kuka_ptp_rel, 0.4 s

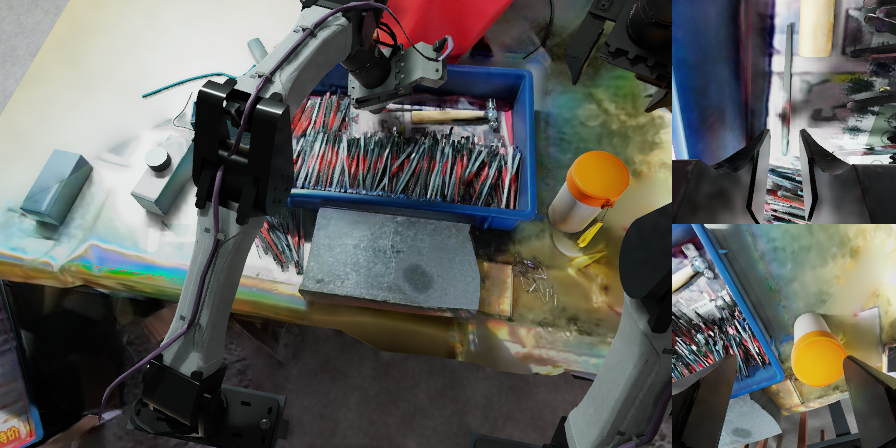R joints 1 123 135 -80 9 22, 451 -239 216, 38 -16 -91, -39 -92 0, 86. L joints -14 148 135 -57 19 68, 547 70 31, 24 -40 -89, -97 -12 -21, 24. Camera -6 -10 693, 42 15 -90, 18 -98 -8

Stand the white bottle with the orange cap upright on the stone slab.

R: GRIP(87.0)
L: PTP_REL {A1 0.51, A2 -9.12, A3 1.29, A4 -6.63, A5 -1.22, A6 -6.23}
L: GRIP(24.1)
